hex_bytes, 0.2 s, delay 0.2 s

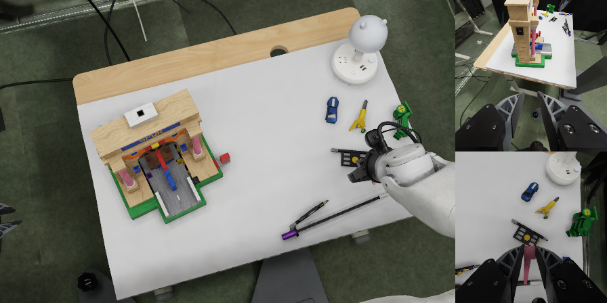R 326 1135 357, -7 91 40, 91 -11 41, 19. L -431 1009 200, 55 78 30, 48 0 -88, 24. Camera 1230, 0 95 32, 100 0 0

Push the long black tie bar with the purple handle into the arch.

8E670675D70395D736FFF800800800800800800B19
